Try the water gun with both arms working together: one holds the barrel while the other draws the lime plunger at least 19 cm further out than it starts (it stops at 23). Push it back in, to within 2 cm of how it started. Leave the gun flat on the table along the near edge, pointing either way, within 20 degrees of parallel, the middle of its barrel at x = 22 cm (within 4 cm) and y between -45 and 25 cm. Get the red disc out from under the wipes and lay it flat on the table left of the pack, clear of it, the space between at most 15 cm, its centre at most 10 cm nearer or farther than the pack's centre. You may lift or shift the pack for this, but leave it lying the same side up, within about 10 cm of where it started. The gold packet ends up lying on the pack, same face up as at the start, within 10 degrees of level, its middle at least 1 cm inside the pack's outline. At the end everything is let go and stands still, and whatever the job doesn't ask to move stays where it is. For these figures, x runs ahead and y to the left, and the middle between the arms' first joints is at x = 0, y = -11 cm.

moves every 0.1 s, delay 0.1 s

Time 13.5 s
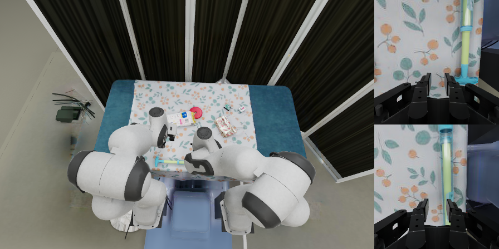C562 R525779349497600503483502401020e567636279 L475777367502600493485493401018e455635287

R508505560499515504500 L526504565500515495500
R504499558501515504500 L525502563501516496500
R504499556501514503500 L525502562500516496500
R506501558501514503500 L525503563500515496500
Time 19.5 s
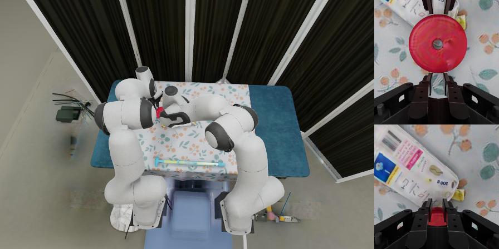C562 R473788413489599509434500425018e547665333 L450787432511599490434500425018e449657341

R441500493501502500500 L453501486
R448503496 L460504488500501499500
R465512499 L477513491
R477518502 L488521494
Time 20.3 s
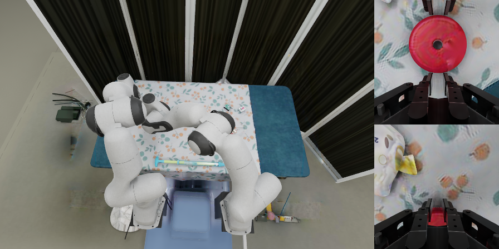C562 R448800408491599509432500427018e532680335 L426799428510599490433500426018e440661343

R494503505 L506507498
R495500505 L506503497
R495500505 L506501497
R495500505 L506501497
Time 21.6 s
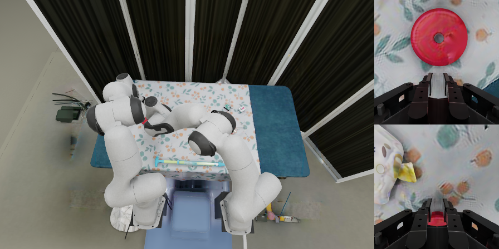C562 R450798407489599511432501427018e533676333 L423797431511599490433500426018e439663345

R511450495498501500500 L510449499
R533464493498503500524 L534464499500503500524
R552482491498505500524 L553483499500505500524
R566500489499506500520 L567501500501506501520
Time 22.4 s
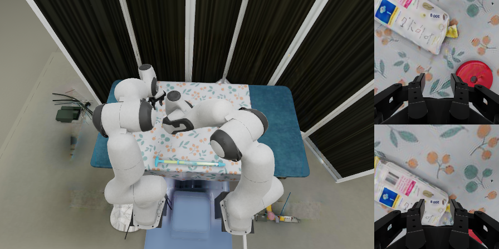C562 R487781400492599510423500436042e553651321 L461780430509599489423500436042e452653336

R564500490499505501500 L566501502502506501500
R564500489499505500500 L566501502501506501500
R564499490499506500500 L565500503501505501500
R564499490500506500500 L566501503501505501500
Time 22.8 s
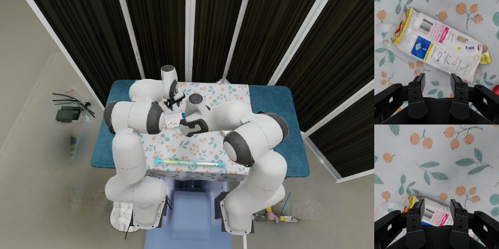C562 R515781395494599509418500443042e563644313 L490780428507599490417500444042e460654337

R564499489500506500500 L565501503501506501500
R565500490499506500500 L565501502501506501500
R564500490499506500500 L566500503501505501500
R562504492500504500500 L564503503501504501500
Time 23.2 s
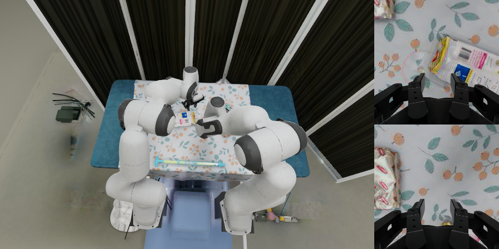C562 R546781389496600508412500453042e571639306 L522781427505600492412500452042e471660341

R559507491500503500500 L561507503500504501500
R557513491 L559513504
R559515492 L560515504
R550515494 L552514503
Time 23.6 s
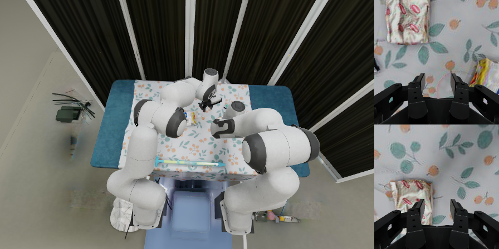C562 R568784385496600507411500455042e576639304 L545784427504600492410500455042e481668344

R540515495 L542512503
R522510498 L524507504
R515506499 L515504504
R505502500 L506501502
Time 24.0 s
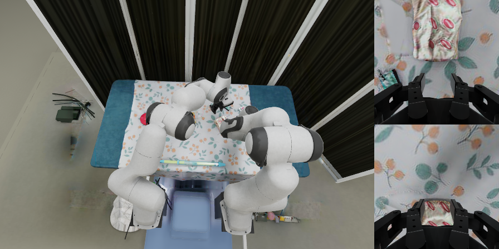C562 R584789383496600507411500455042e579640307 L561789427504600491411499455042e489678347

L502500501
hold
hold
hold
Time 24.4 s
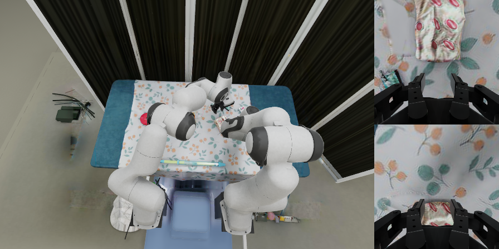C562 R584789383496600508411500455042e579640307 L562789427503600491411499455042e490679347

hold
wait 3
R500510500 L500509500
R500519499 L499519500
R500528499500501500500 L499528500
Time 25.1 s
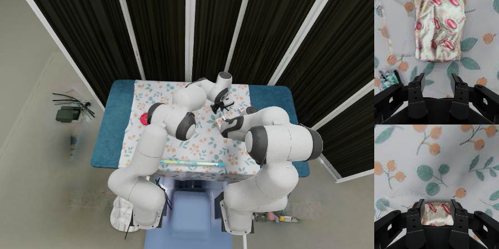C562 R584793382496600507411500455042e579641311 L562793426503600491411499455042e490681348

R500528500 L499528501
R497518505 L502517498
R496510509 L504509494
R494501512 L506501490
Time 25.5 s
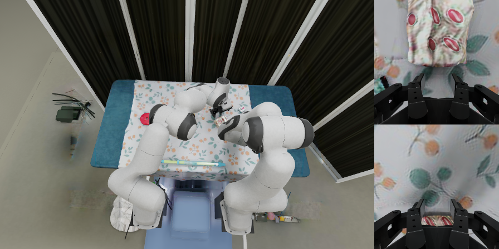C562 R583802384496600508410500456042e580646320 L562801425504600491411499455042e491684349

R494500511 L505500489
R495500509 L504499491
R496500510 L504500491
R497490508 L504491492
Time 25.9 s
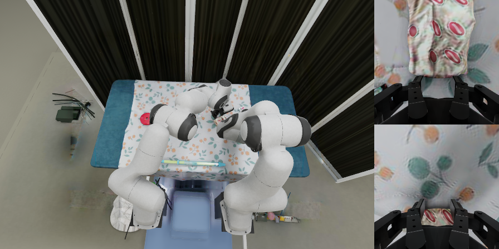C562 R582802386496600507410499456042e579646320 L563801423504600492411500455042e491682348

R497481508 L504483492
R497471508 L504474492
R497468506 L504473490
R497476506 L504482490
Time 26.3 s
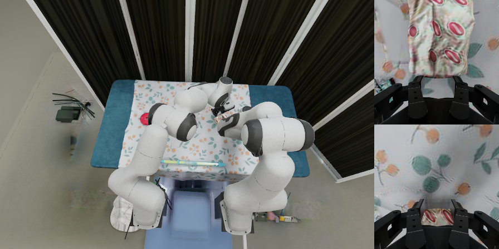C562 R582795386496600507410499456042e578644316 L563793424503600494411500455042e491679347

R497484506 L504490490
R497493506 L505498491
R498495506 L505500491
R498495507 L505501491
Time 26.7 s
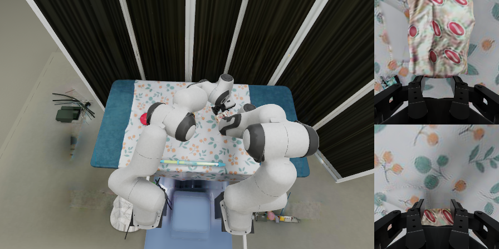C562 R582791386496600506410499456042e578641311 L563789423503600493411500455042e489676345

R498495507 L505501491
R497495507 L505501491
R497495507 L505501491
R497495507 L505500491
R497495507 L505500491
R490495509502495499500 L492500491499496499500
R482495512502491499500 L479500490499491499500
R467495518501484500500 L456499489499483499500
R458495521501478501500 L443499487498478499500
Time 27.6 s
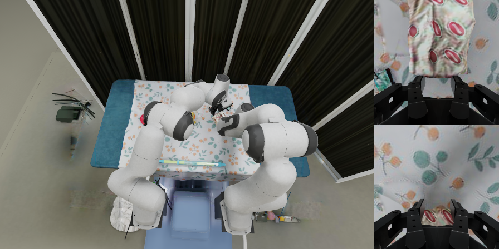C562 R577790388496600507415500447042e577641311 L555789423504600494416500446042e486672344

R452495524501475501500 L437499486499476499500
R450495524501474500500 L438498484500475499500
R448496525500474500500 L440499483500474499500
R446496526500474500500 L441498484500474498500
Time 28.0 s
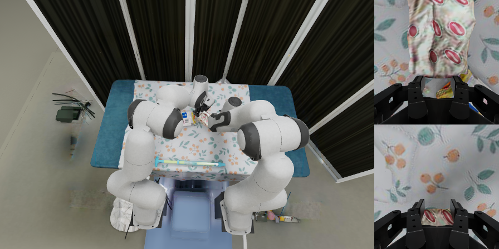C562 R559789396494600505441500419042e574644316 L526788421506600495441499419042e475659339

R443496527500474501500 L444498485500474498500
R442497526500474501500 L446498485500474499500
R440497525500474501500 L449498485500474499500
R438496525500474500500 L450497485501474499500
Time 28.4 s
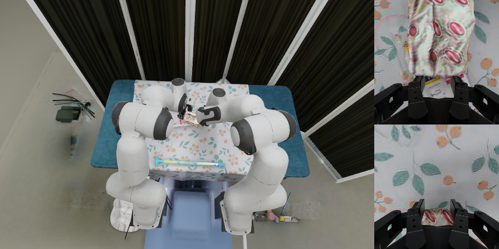C562 R538789407492600502477500403042e569649324 L497788417507600497478499403042e466651332

R440496522500477500500 L457497488501477499500
R445497520499480500500 L464497490501479499500
R459505514500485501500 L479505494501485499500
R469512509500490501500 L489512496501490499500
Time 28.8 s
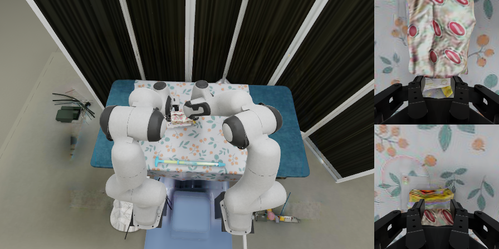C562 R516789418492600499513500401042e564657333 L474788412508600501513500401042e461647328

R483514503500495501500 L501514498500495499500
R488510502 L506511502
R492502501 L509503503
R492499500 L509500502
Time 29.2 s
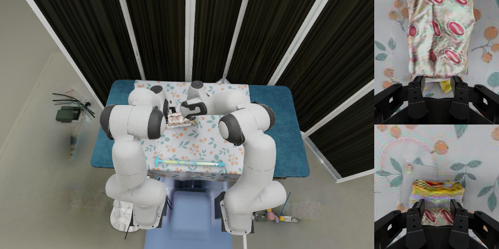C562 R513794419492600498517499401042e562661337 L472793412508600501518499402042e460649330

R492498499 L509499502
R492498499 L509499502
R492498499 L509499502
R492498499 L509499502
R492498499 L509499502
R492498499 L509499502
R500497501 L502499500
R507497502 L494499498
R513490503500500500540 L488492497501500499540
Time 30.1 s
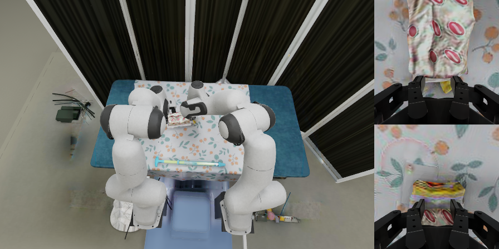C562 R514794419491600498517500401042e563661336 L471793411508600501517499402042e460648329

R518484503500500500540 L483485496501500500540
R517466503500500500539 L485466496500500500539
R515453501500500500530 L487454495499500500530
R514451500499500499521 L488451496499500500521
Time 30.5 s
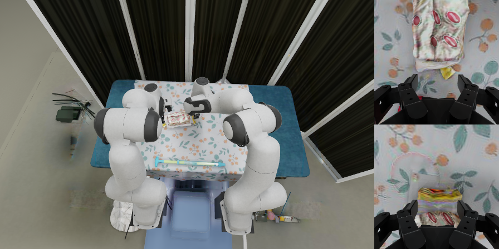C562 R520785421491600499517501401068e566657333 L466784411508600502517500402069e457645323

R512459500499500499512 L488460495499500500511
R509477501 L492478496
R506485501 L496486498
R503493499 L498495499
